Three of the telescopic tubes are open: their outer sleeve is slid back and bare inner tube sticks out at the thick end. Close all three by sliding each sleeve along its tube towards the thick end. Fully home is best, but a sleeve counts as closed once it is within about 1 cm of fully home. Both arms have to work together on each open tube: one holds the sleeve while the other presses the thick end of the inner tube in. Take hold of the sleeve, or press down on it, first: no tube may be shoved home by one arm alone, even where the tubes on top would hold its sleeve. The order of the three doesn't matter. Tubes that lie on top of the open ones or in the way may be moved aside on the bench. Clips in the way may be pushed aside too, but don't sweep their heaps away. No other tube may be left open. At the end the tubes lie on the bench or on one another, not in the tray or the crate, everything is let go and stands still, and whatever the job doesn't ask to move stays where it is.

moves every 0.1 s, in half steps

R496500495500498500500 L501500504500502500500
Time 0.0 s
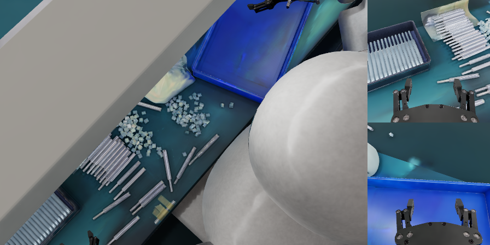C577 R553724396424559527533499594070e626710306 L430727220466557575591499542070e530702164

R493500488500496500500 L502502506498504501500
R484500474499490498500e531480500 L506504513496508501496e491470466
R478502464499486498500e542472502 L508506519493512501500e485460453
R475508450498482494500 L514512524489518499492
R469506440496480495500 L514510533490518500494
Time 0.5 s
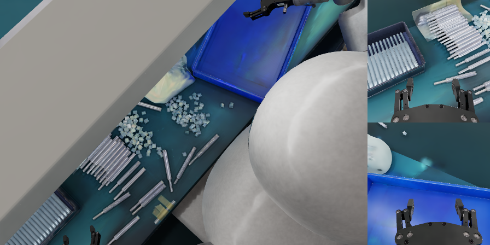C577 R548724388422560519523499597070e631706306 L432728224473561575594502533063e526696158

R462504431497476497500e536470507 L514510540487522503491e460464460
R458504426497472497500e543462514 L517510543487524503493e451454455
R456510417497470493500 L522516544483528501489
R451504414497468493500 L521516548483530501492
R446502408496466495500e522470536 L520514553484532503488
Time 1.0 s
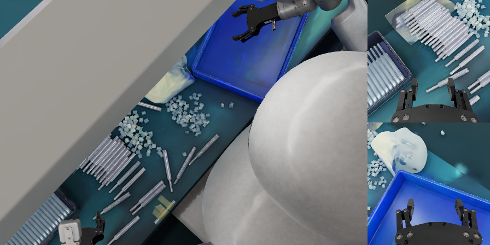C577 R537724368422562498498502600070e637700311 L436731236488570571599506511049e513689151

R443502407496464495500e521464548 L520512556484532503492e414460480
R445506403497462493500 L521514558483532504487e402454484
R442502403496464495500 L524516555480534504491
R440498404497464497500 L522514556481534502487
R439498405497462497500e477478580 L515512557483534504491
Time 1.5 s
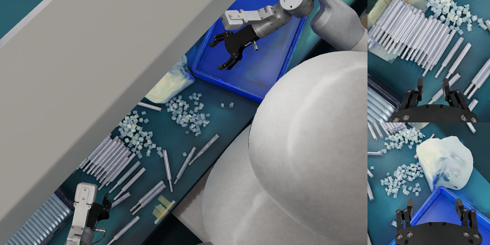C577 R522725344429565471467506594070e636696324 L442735250506580560598507481030e490679150

R440498410497462497500e465476587 L515512557483534504487
R444500414498464494500 L516512554483532504492
R442498418499466496500 L512510550484530505488
R443494423499466498500 L508508548484530505492e418484558
R445494429499470498500e422508553 L503502549485528507490
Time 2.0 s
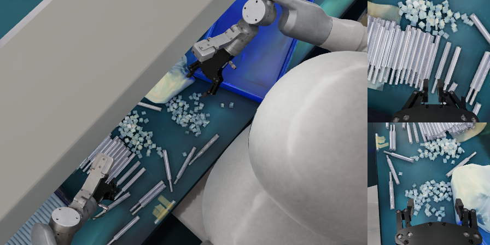C577 R509726322444566450441511580070e622695340 L448741260519588543589503455013e466671160

R446494433499472498500e421504549 L502498557488526507494
R453494442499474498500 L506492562494524505495
R457494447497476500500 L506496552494520502500e461520560
R464496455497482500500 L506500539494516502500e465502549
R469496461499484498500e447490527 L501498530494514502500
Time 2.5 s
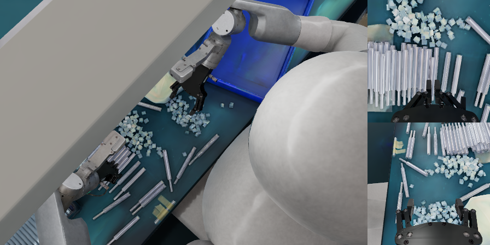C577 R499726308457566438426514566070e605697347 L450742270523592531579500439005e458679174

R479496474500490500500e465480530 L501498520497508503495
R486498489503494500500 L500498516498504501495
R495502497 L499500506e488486507
L499498506e491484502
L494498499
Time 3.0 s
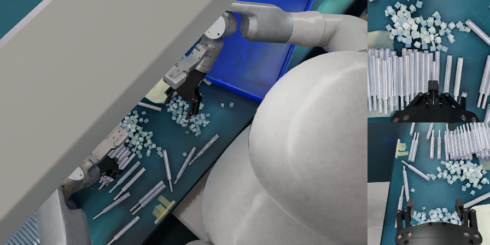C577 R496726306459566437424514564070e601695351 L451742273524593529577500436000e455679178

hold
hold
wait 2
L508508509497500503500
L516516520494500505500
L536528538491502508500
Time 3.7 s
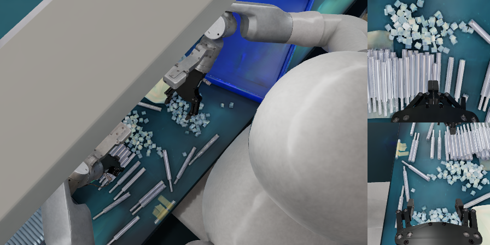C577 R496726306459566437424514563070e601695351 L452745275521595525578500437000e454681182

Re503482516 L546538550488502510500e479516566
Re502478519 L551542554488504510500e477512573
R502502506 L540540550489504512500
L526534533493502508500
L517530517
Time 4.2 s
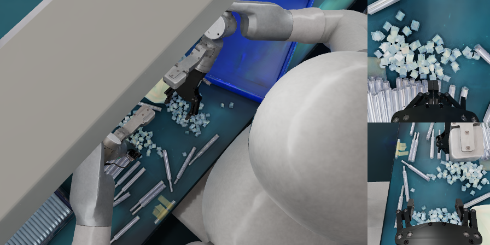C577 R496725306459566437424513563070e601693353 L461754285513598517577500436000e451685196

L504528505e493492511
Re501482514 L504528499e492486506
Re501480514 L496518498
R501500504 L497512500
L495506494
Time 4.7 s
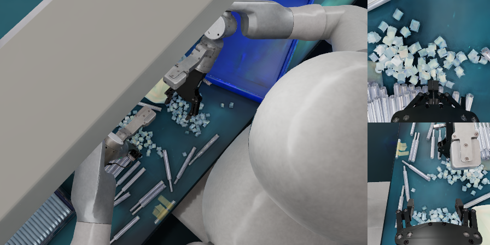C577 R496726306460566437424514563070e601691354 L461759285513598516577500436000e450684196

L491504486
L480502472e492476478
L474500465e493470469
R499500498 L460498457
R497502497e496490508 L462498456
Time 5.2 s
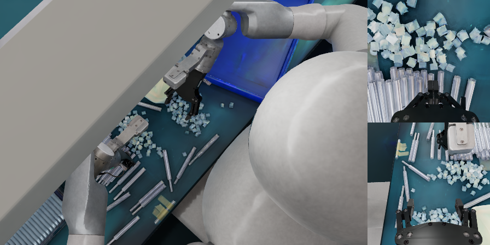C577 R496725305459566437424514563070e601691354 L455760278513598516577500436000e450679190

R487508484e485498504 L465500456
R480516478 L469500458
R470522463 L476500468
R464526455 L483500475
R461528449 L497494493502500496500
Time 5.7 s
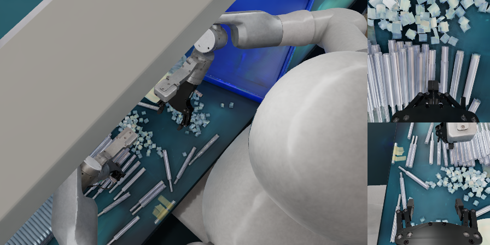C577 R490731298459567438424513564070e594694353 L449759270513598517577500436000e450675183

R457530447 L505490503505500493500
R461532449 L509490508511500491500
R464530452 L510494510516500487500e503488482
R466534455 L511496507522500482500e508488475
R468538454 L509498505526500479500
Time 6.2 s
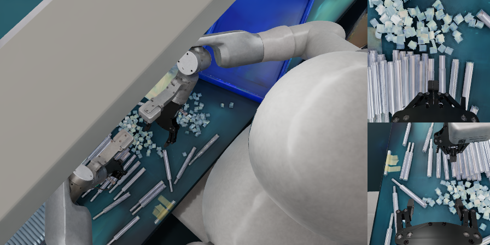C577 R480739287459567438424513564070e584700347 L452756273525592531577501436000e452673179

R468546454 L511500501530500473500
R468550454e468532457 L514502499531502472500
R471550454499502498500e472532456 L512504496531500472500
R472546453 L512506496530500470500
R477540462 L509506495525500477500
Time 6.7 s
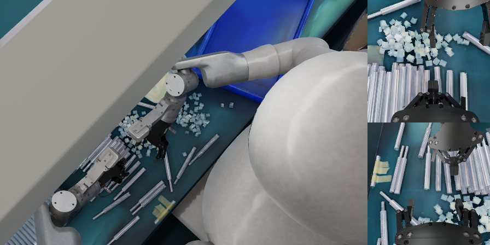C577 R472750278458567438425513564070e576706339 L455756274546570554576501435000e455674174

R480534469 L509506495521500481500
R489520480 L509504498513500487500
R496510488 L503506497505500493500
R499504496
R500504497
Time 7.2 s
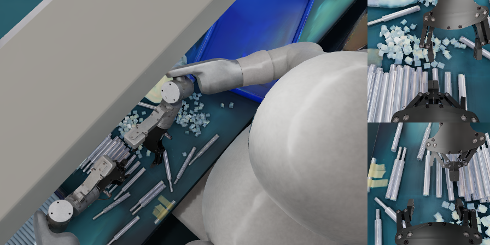C577 R470754275459566438425513564070e574707336 L456756274551562560576500435000e456676174

R500502497
R502502496
R502502496
R502502496
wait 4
R499502498 L502504499
R500506497 L505506496500496500500
R499510496 L506512495
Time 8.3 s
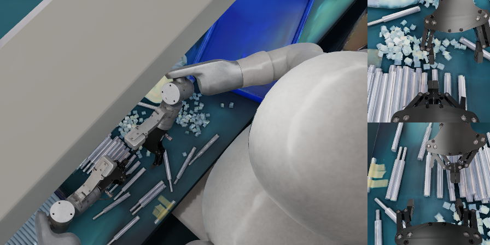C577 R470755274459567438425514564070e574708335 L457757274551561561577500436000e456676174

R501512494498498501500 L508514494500496500500
R499514493 L505516496
R502516493500496500500 L503514495
R501510494 L500512497
R500506497 L500510500
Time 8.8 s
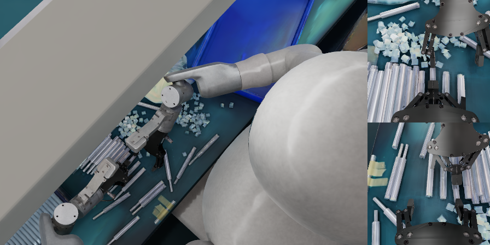C577 R470758272460566436423514563070e573708334 L457759273550561562577501437000e457677174

L500508500
L502506499
L502506499
L502506499
L502506499
L503506497
L503506497
L500506497
R495500497 L500506497
R492500493 L503506497
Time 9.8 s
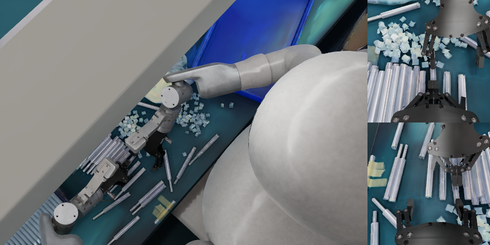C577 R470758272460566436423513563070e572708334 L457759274550561562578501437000e457677174

R490500488 L503506497
R487500484 L503506497
R485500481 L500506497
R484498480 L502506496
R487498484 L503506497
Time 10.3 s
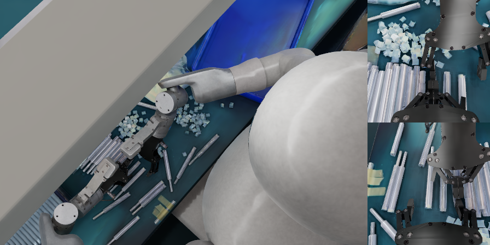C577 R466758268460566436423513563070e569709332 L457759274550561562578501437000e457677174

R491500489 L503506497
R496500495 L502506496
L502506496
R503500503 L500498497
R506498508 L499490498
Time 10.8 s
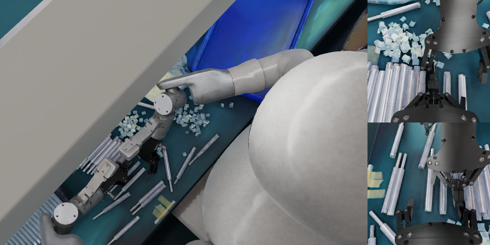C577 R466758268460566437423513563070e568709331 L457759273550561562578500437000e457677174

R514498517 L496488501
R519500523 L488488507
R516500520 L480492514
R510500512 L475496517
R499500511 L480502514
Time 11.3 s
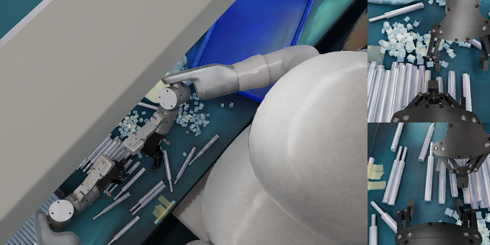C577 R469758271460566437423513562070e571708334 L454758275550561561577500437000e456678175

R489502514 L488506507
R481500515 L494508505
R483496511 L497510503
R489496506 L497508503
R495498504 L498506501
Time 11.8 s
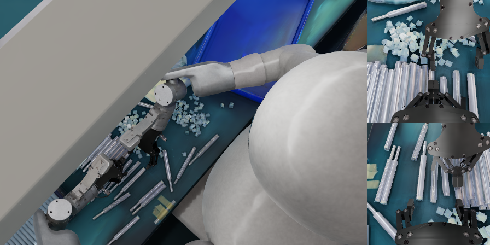C577 R466758274460566437423513563070e569707334 L453759276550561562577500436000e456679177

L497506500
L497506500
L497506500
L497506500
L497506500
L497506500
L497506500
R499500498 L497506500
R497500500 L497506500
R495500497 L497506500
R492500493 L497506500
R489500486 L497506500
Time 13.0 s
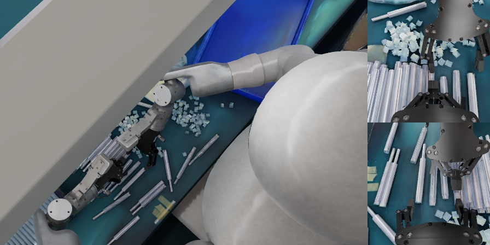C577 R464758273460566436423514563070e568707333 L453759276550561562577500436000e456679177

R487500484 L497506500
R488502482 L497506500
R488502482 L497506500
R492502483 L497506500
R494502487 L497506500
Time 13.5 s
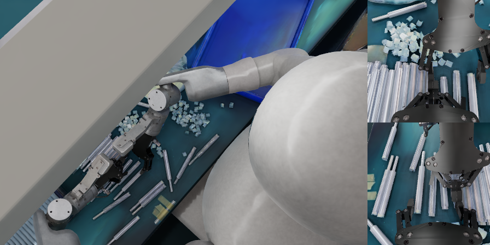C577 R461758270460566437423513563070e565708331 L453759276550560562577500436000e456679177

R498502491 L499506498
R499502493 L499506498
R504496499 L499496498
R509488505 L499484498
R520476512 L504472499
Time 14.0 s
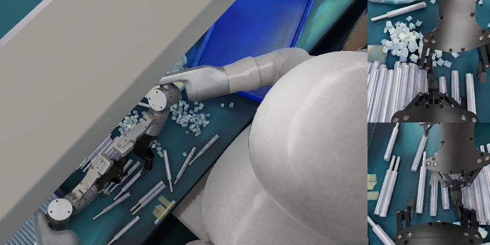C577 R462756270460566436423514562070e566707332 L454758275550561561577500437000e456678176

R526472520 L508462501
R543468522501496502481 L531458500498496501500
R559464519503494503481 L554456497498492501500
R576464524504492505468 L579458493498492501500
R585466526502490506478 L586462489498492501500
